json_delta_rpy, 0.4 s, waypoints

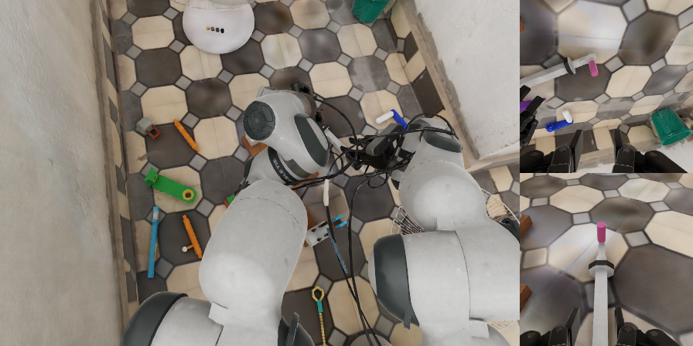R 615 -318 64, 64 39 -66, 52 -85 0, 40. L 688 -185 235, 39 -59 -71, 92 26 29, 35. Camera 308 115 1003, 27 -14 -95, -21 -97 8

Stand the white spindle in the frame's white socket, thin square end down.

{"right": {"position": {"x": 7.3, "y": 3.0, "z": -5.7}, "rotation": {"roll": 0.0, "pitch": -0.2, "yaw": 0.0}}, "left": {"position": {"x": 21.1, "y": -15.6, "z": -138.0}, "rotation": {"roll": -6.2, "pitch": 12.5, "yaw": 14.6}}}
